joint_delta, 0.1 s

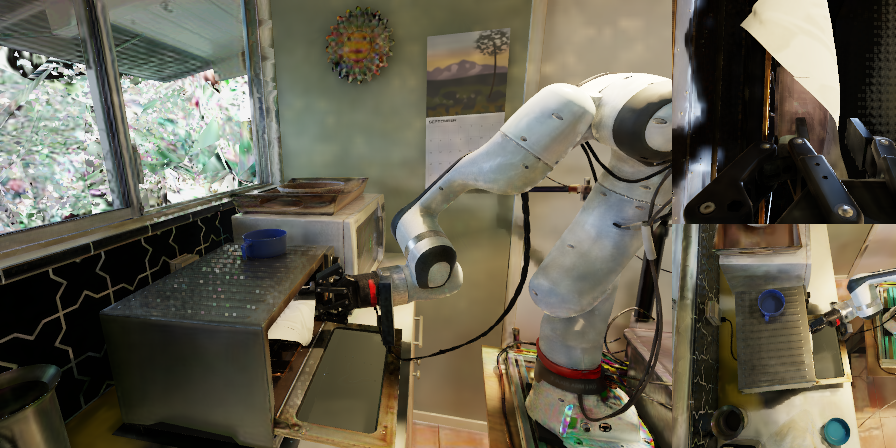R joints -32 -21 47 -158 160 123 -65, 533 180 190, 87 50 -7, 6 3 100, 37. Camera 224 762 512, 36 -91 -23, -93 -36 -3

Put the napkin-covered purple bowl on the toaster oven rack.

R504490497494497501507500
